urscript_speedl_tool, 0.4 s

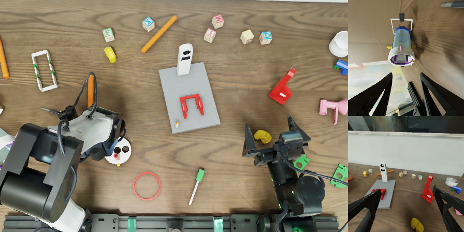R 253 662 201, -16 6 99, 98 -8 16, 101. L -313 758 159, -94 35 2, 35 93 12, 55. Camera 856, 3 95 32, 100 -4 0

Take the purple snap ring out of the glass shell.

speedl(in_tool([0.000, 0.000, 0.000, 0.00, 0.00, 0.00]), a=5) # right
rq_move(0) # right
speedl(in_tool([0.000, 0.000, -0.002, 0.00, 0.00, 0.01]), a=5) # left
rq_move(117) # left
